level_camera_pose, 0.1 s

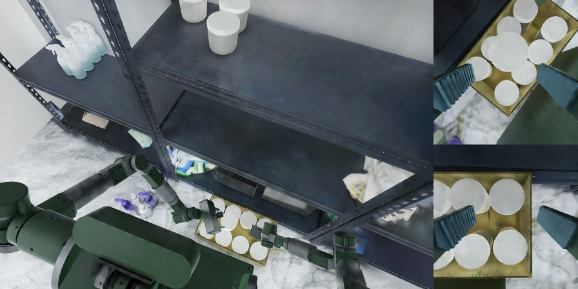R 254 1396 245, 15 93 34, 92 0 -39, 86. L 14 1326 296, 40 91 12, 27 0 -96, 86. Camera 1578, 0 87 49, 100 0 0
R564849311515593534592500461086 L504832324540591512527500404086

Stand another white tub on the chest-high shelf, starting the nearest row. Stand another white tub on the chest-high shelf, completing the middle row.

R564850311515593534592500461086
